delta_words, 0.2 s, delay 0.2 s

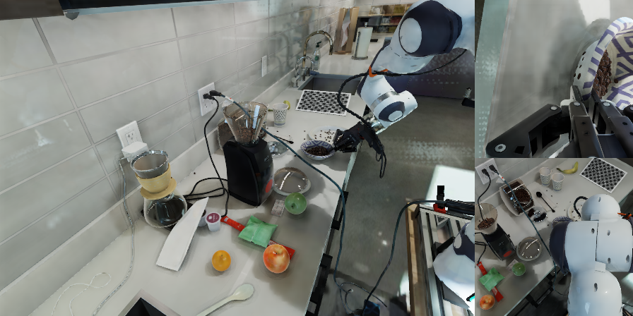R 384 582 904, -70 70 15, -69 -71 15, 11. Camera 609, -4 55 83, 100 6 0

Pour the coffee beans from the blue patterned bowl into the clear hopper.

R right 1 up 30 tipaway 0 close 1
